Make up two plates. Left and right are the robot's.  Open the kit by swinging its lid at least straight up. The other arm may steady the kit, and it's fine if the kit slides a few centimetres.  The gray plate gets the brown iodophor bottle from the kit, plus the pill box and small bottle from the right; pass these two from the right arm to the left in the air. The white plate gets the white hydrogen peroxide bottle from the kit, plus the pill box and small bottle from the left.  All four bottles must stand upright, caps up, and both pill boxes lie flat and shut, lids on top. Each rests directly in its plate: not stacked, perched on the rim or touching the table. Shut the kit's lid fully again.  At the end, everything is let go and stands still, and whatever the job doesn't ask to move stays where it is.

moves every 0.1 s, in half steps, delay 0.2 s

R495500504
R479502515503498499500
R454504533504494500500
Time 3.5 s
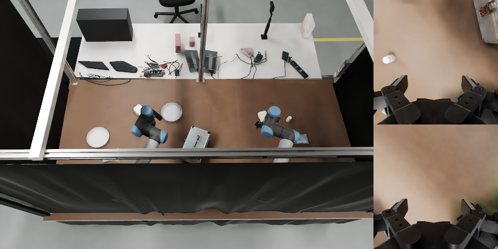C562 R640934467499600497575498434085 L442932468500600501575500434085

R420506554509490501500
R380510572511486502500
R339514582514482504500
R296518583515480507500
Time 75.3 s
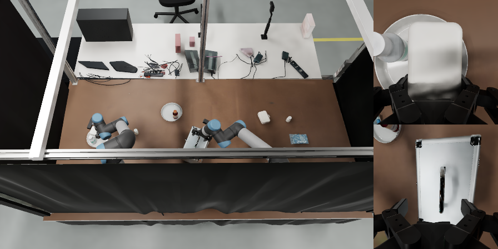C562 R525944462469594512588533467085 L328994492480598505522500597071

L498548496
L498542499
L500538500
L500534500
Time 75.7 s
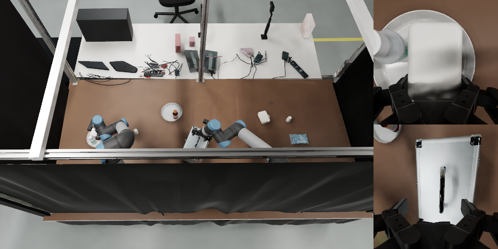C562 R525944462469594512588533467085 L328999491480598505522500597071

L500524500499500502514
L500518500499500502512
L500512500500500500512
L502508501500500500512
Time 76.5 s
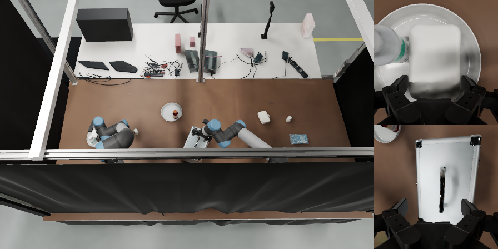C562 R525944462469594512588533467085 L328999491480598505522500597084

L502504501
L502504501
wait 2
L503480502
L504456500
L507414500
L509376501
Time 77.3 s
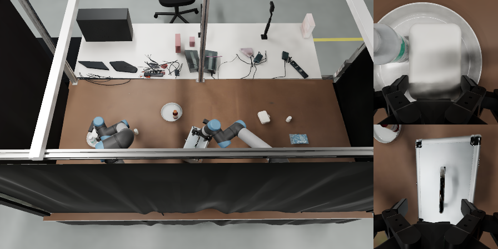C562 R525944462469594512588533467085 L328999490480598504522500598084

L530358504500512500500
L551350508500524500500
L559372511501528498469
L559392511501528498469
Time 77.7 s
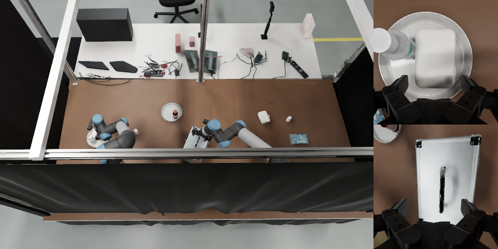C562 R525944462469594512588533467085 L330989490480598504524501597084

L544426508501522498469
L529452506500514500490
L517472503500508500478
L509484501500504500494
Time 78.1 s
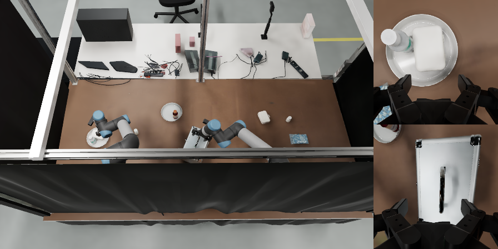C562 R525944462469594512588533467085 L337978491482598506534500594058

L504490500
L502492501
L502492501
L502494501
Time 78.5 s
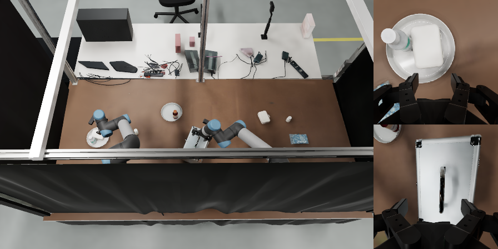C562 R525944462469594512588533467085 L338976492482598506536501593052

L502494501
L501494503
L501494503
L501496503
L501494503
L499494502
L499494502
L499494502
L499494502
L499494502
L499494502
L499496502
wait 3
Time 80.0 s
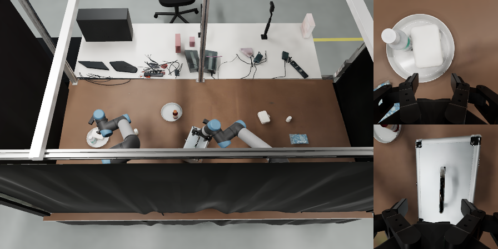C562 R525944462469594512588533467085 L338976492482598507536501593052

hold
L527506510500510500500
L598516532498538496500
L695532554496574495500
L785548560494610494500
L750544548496596495500
L779550531494608494500
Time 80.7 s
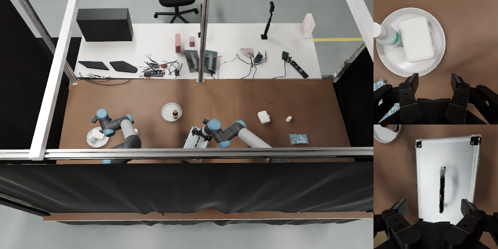C562 R525944462469594512588533467085 L352978497484598509553501585052

L704538513496580495500
L709540497496582495500
L673534489498570496500
L628526487497552498500
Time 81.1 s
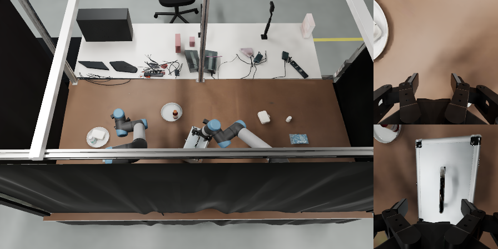C562 R525944462469594512588533467085 L382983501491599512582500557052

L585518489498534499500
L546512491498520499500
L522508495500510500500
L512506496
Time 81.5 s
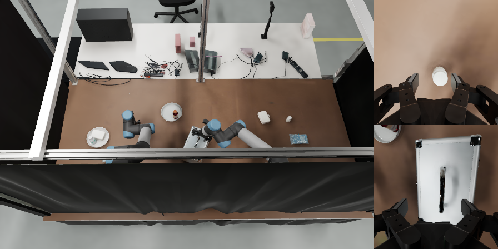C562 R525944462469594512588533467085 L396985500495599513592500538052

L507504497
L504504498
L502504497
L502504497
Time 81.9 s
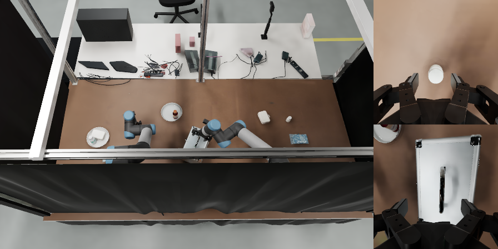C562 R525944462469594512588533467085 L398986500495599513593500537052

L502504497
L502504497
L501504498
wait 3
L502508497
L502514497
L503518495
L503518495
L502518497
L501518498
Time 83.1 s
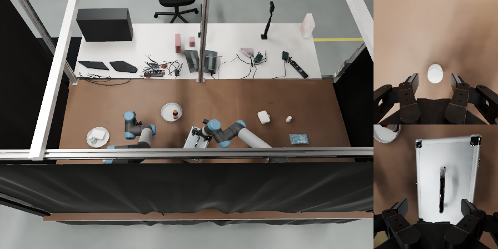C562 R525944462469594512588533467085 L398987499495599514593500536052

L500520500
L500520500
L500518500
L500516500
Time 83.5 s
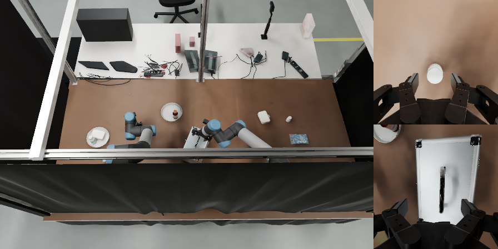C562 R525944462469594512588533467085 L398989499495599514593500536052

L500516500
L500514500
L500514500
L498512499
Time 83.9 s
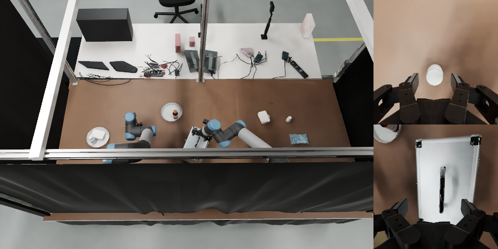C562 R525944462469594512588533467085 L398991499495599514593500536052

L498512499
L498512499
L498510499
L498510499
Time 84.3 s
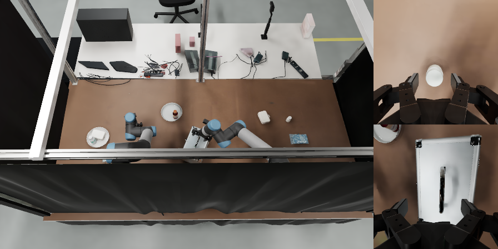C562 R525944462469594512588533467085 L398992499495599514593500536052

L498510499
L498510499
L498510499
L498510499
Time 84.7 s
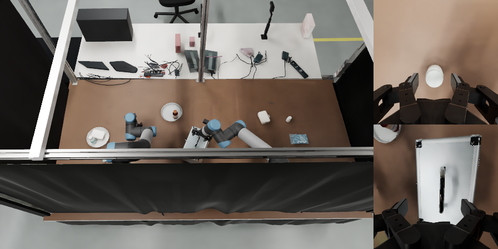C562 R525944462469594512588533467085 L398993499495599514593500536052

L498510499
L498508499
L498508499
L498506499
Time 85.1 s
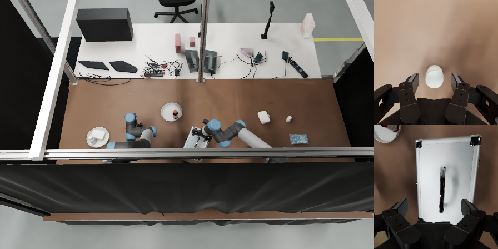C562 R525944462469594512588533467085 L398994499495599514593500536052

L498504499
hold
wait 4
L498502499498498499461
L498502499498498499461
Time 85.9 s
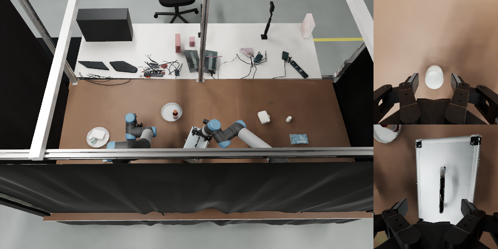C562 R525944462469594512588533467085 L398994499495599513593500536052

L498500499500500500461
L499500502
L499498502500500500470
L499498502500500500485
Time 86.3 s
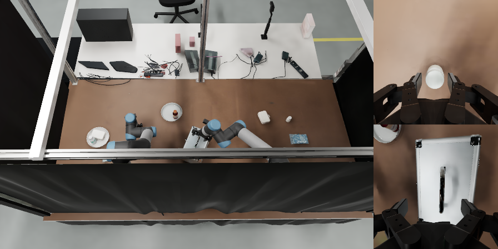C562 R525944462469594512588533467085 L398994499495599513593500536028

L499498502500500500485
L499498502500500500485
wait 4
L500486500
L500470500
L500456500
L500444500
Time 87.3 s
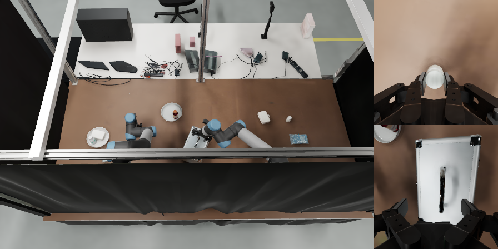C562 R525944462469594512588533467085 L398994499495599513593500536027

L500454500
L500466500
L500480500
L502488501
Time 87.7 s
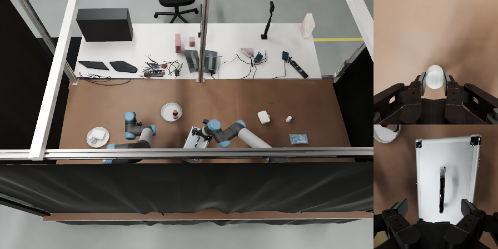C562 R525944462469594512588533467085 L398988499495599513593500536027

L502492501
L502494501
L502496501
hold
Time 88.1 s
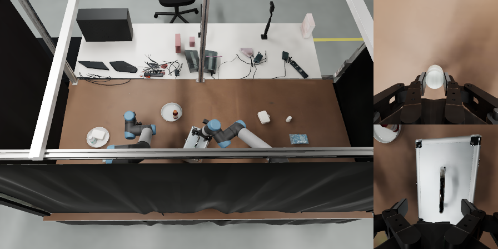C562 R525944462469594512588533467085 L398987499495599513593500537027

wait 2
L482496498500494500490
L431490493500482500490
L359484481500464500490
L279478458500444500490
L304482459500450500490
L258480431500438500490
L232478398500432500490
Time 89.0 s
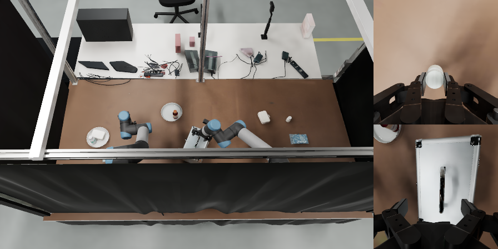C562 R525944462469594512588533467085 L381985497493599512586500551027

L281482410500444500490
L269482386500440500490
L288484379498444499490
L322488388498452499490
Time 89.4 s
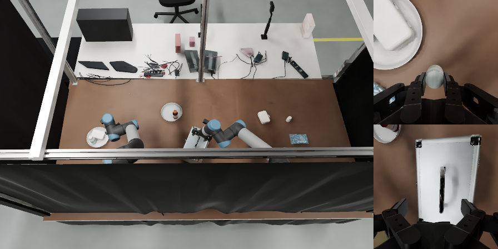C562 R525944462469594512588533467085 L352982487490599510571500570027

L372492414498466499490
L421496442498480499490
L459500468500488500490
L480502483
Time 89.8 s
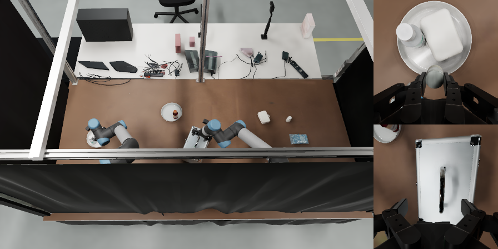C562 R525944462469594512588533467085 L333980475488599508557500582027

L491504492
L495504497
L497504498
L498504499
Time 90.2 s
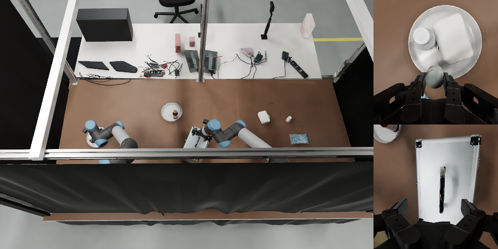C562 R525944462469594512588533467085 L330980473488599508555500583027

L498504499
hold
hold
hold
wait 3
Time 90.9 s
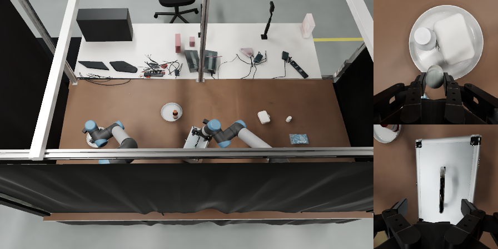C562 R525944462469594512588533467085 L330980473488599508555500584027

hold
L490504501
L481510505
L470514507
L470514507
L478522505
L486530503
L492538502
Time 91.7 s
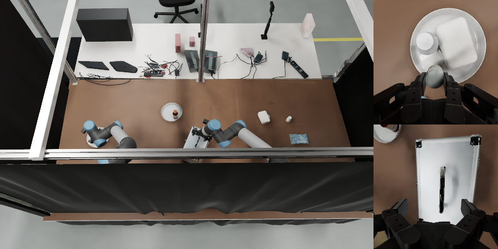C562 R525944462469594512588533467085 L327982474488599508555500584027

L496544502
L500550500
L501552498
L503546499
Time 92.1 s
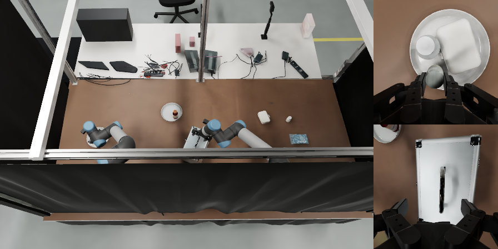C562 R525944462469594512588533467085 L325986474488599508555500584027

L504540498
L504530498498502499514
L504520498498502499513
L504512498498502499513
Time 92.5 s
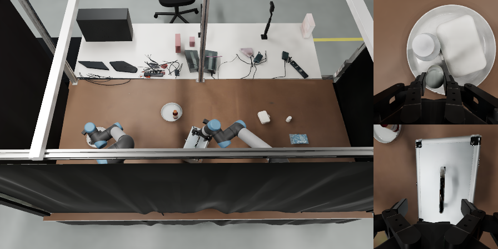C562 R525944462469594512588533467085 L325991474488599508555500584027

L504508498498502499513
L504506498500500500511
L504504498
L504504498
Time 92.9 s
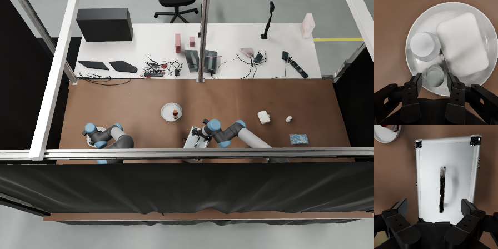C562 R525944462469594512588533467085 L325992474488599508555500583041

L504504498
L504504498
L503502499
hold
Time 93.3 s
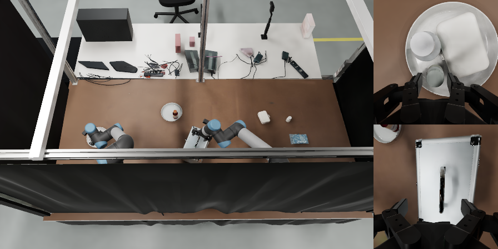C562 R525944462469594512588533467085 L325993474488599508555500584040

hold
L502488501
L502478501
L503450499
L503424499
L503420499500502500540
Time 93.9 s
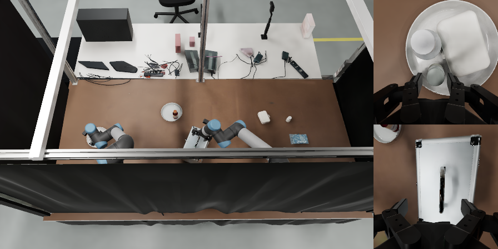C562 R525944462469594512588533467085 L326992473488599508555500584040

L502422501500502500540
L502442501500502500540
L501460503500500500540
L500474504500500500535
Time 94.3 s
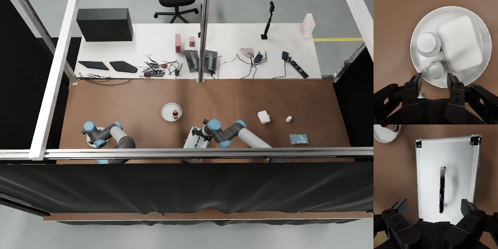C562 R525944462469594512588533467085 L326983473488599507555500584050

L500484504502500501520
L500488504502500501505
L500490504
L500492504
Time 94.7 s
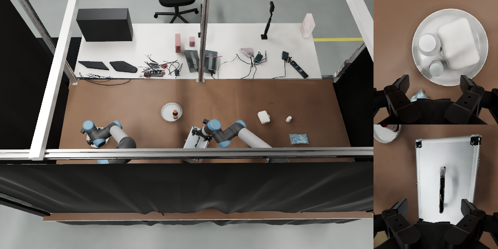C562 R525944462469594512588533467085 L326981473489599507555500584083

L500492504
L500494504
L501494503
L501494503
L501494503
L501494503
L501496503
L501496503
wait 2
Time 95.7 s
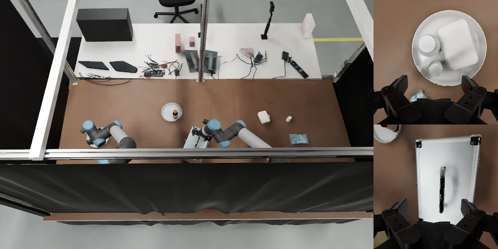C562 R525944462469594512588533467085 L326980474488599508555500584085

hold
R502502504
R508506517
R518512535504498500500
R530522558506494501500
R545532584509492501500
R561542606511488502500
R581550628513486501500
R600558646516484501500
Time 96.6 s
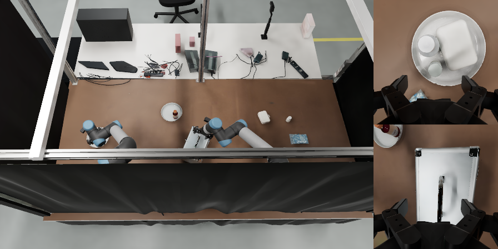C562 R529946470468594514589535470085 L326980474488599508555500584085

R621566659519482500500
R641572667520480498500
R664576672523480498500
R686580671525478497500
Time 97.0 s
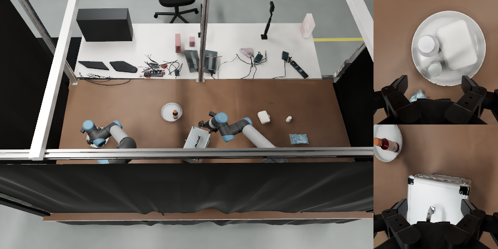C562 R541953487467593518591537479085 L326980474488599508555500584085

R648562629520484498500
R663564624521484496500
R681566618525482494500
R709574622529480492500
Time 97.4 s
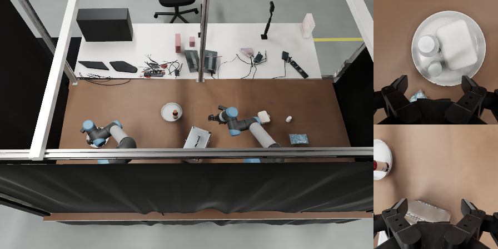C562 R561962506466591524592537489085 L326980474488599508555500584085

R672560594523484493500
R690562589524484491500
R705564579526484488500
R731568574528482485500
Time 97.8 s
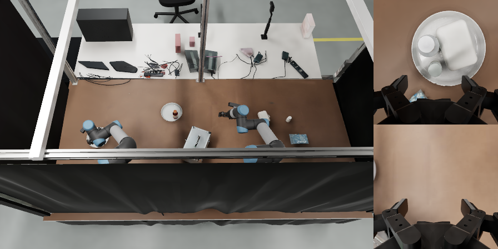C562 R583969520467589531594535500085 L326980474488599508555500584085

R687556554522486488500
R698556545523484486500
R704556534524484484500
R721558526526484481500
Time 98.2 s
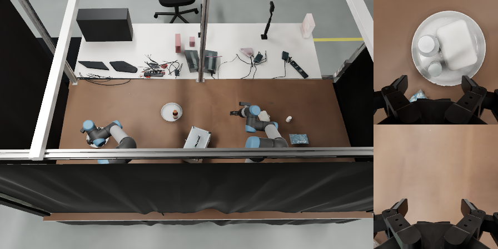C562 R607976528469587538595529510085 L326980474488599508555500584085

R731560513528484477500
R730558501529484476500
R720554490526486476500
R702550481525486475500
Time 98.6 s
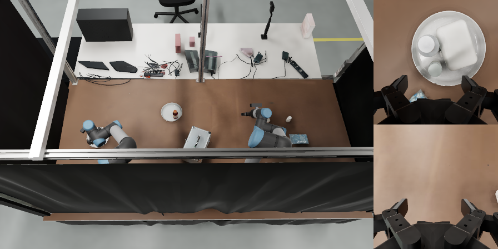C562 R634983532473585546596520519085 L326980474488599508555500584085

R682544476521488478500
R658538473518490478500
R630532472514492481500
R603526474509494485500
